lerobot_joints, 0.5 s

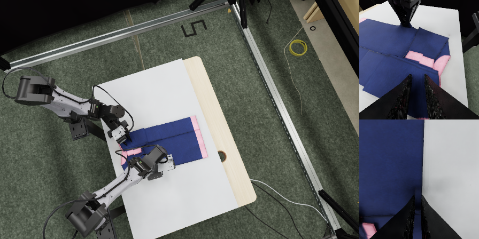R joints 27 101 60 -38 8 30, 313 -119 30, 23 -5 -97, -8 -100 3, 11. L joints -23 81 17 15 36 35, 213 47 31, 24 -76 -61, -95 -30 0, 26. Camera 383 -209 1218, 8 23 -97, 94 -33 0
{"right_j1.pos": 27.1, "right_j2.pos": 100.6, "right_j3.pos": 59.9, "right_j4.pos": -38.1, "right_j5.pos": 8.4, "right_j6.pos": 29.8, "right_grip.pos": 12, "left_j1.pos": -23.0, "left_j2.pos": 81.4, "left_j3.pos": 16.9, "left_j4.pos": 15.5, "left_j5.pos": 36.1, "left_j6.pos": 35.2, "left_grip.pos": 28}

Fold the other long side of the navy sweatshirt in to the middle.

{"right_j1.pos": 35.1, "right_j2.pos": 103.7, "right_j3.pos": 81.9, "right_j4.pos": -64.2, "right_j5.pos": 19.0, "right_j6.pos": 37.5, "right_grip.pos": 0, "left_j1.pos": -23.2, "left_j2.pos": 81.3, "left_j3.pos": 17.2, "left_j4.pos": 13.9, "left_j5.pos": 35.3, "left_j6.pos": 34.8, "left_grip.pos": 28}
